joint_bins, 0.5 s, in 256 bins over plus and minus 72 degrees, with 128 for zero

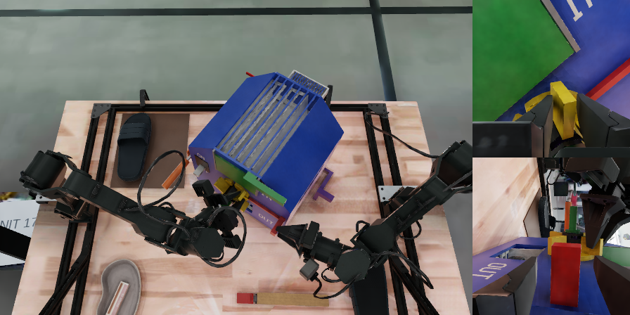R joints 41 89 31 35 63 -69, -93 -105 162, 41 89 -18, 8 16 98, 42. L joints -20 102 67 -2 -60 3, -15 0 196, 67 -67 -31, -70 -44 -57, 17. Camera -299 -2 1020, 43 1 -90, 1 -100 -1

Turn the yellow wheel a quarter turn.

134 124 127 119 134 134 135 128 131 129 130 128 149 53
